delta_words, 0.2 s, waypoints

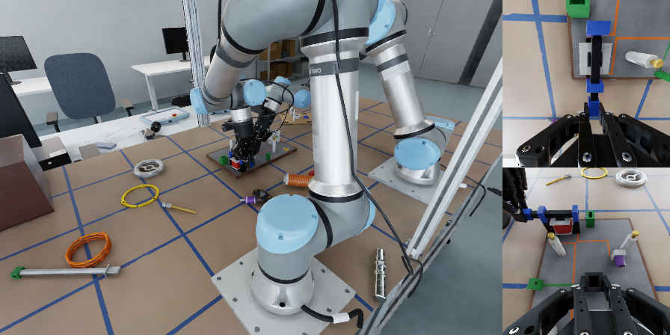R 3 531 1027, -44 82 -37, -64 0 77, 31. L -10 506 816, 16 97 -18, 76 0 65, 19. Camera 579, -1 54 84, 100 1 0

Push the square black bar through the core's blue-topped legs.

R close 31 L left 3 away 4 tipaway 0 close 19
